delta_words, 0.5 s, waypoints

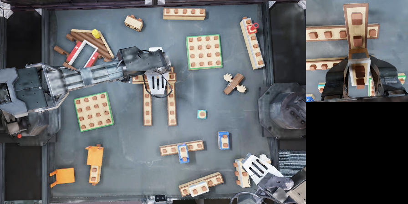R 311 717 -159, 0 100 1, 73 0 -69, 44. L 15 801 141, -1 100 -1, -4 1 100, 31. Camera 856, -1 100 7, 100 1 0

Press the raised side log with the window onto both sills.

R up 1 near 1 tipaway 0 open 1 L right 5 up 10 near 2 tipaway 1 tipright 1 close 31
